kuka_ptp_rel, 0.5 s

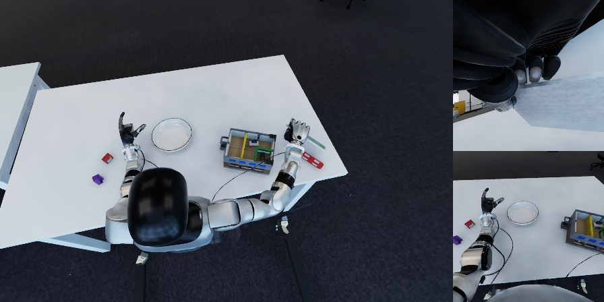R joints -10 -61 -12 39 -30 -12 -5, 346 -449 116, 69 -2 -72, -63 48 -61, 7, tips -9 -87 129, -10 -106 128, 0 -81 80, 14 -82 76, 29 -85 72. L joints -39 9 14 67 -1 -34 9, 466 183 118, 73 -65 24, 65 76 9, 88, tips -18 37 135, -21 148 127, 0 80 79, 14 84 74, 31 84 74. Camera -142 -125 831, 50 -6 -87, -14 -99 0

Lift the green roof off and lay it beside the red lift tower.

R: PTP_REL {A1 -2.05, A2 -0.63, A3 0.89, A4 7.18, A5 -0.28, A6 -3.34, A7 -1.01}
R: GRIP(0.0)
